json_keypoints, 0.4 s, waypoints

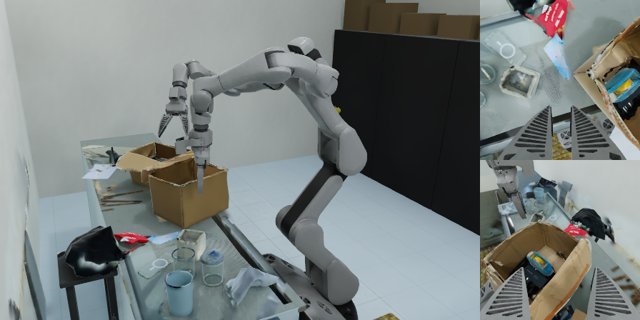R 539 -200 323, 29 60 -74, 91 -42 1, 118. L 520 160 210, 3 -5 -100, -23 -97 4, 33. Base. Camera 920 1648 885, -33 -88 -34, -93 36 0
{"right": {"points": [504.3, -272.7, 412.1, 475.9, -170.9, 322.6, 601.4, -229.5, 323.3]}, "left": {"points": [516.8, 165.3, 329.7, 513.6, 133.6, 211.0, 526.1, 185.5, 208.8]}, "base": [0.0, 0.0, 0.000]}

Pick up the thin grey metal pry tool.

{"right": {"points": [504.3, -272.8, 412.1, 475.9, -170.8, 322.7, 601.3, -229.5, 323.2]}, "left": {"points": [522.0, 170.2, 192.7, 527.6, 145.4, 72.7, 518.5, 195.3, 72.7]}}
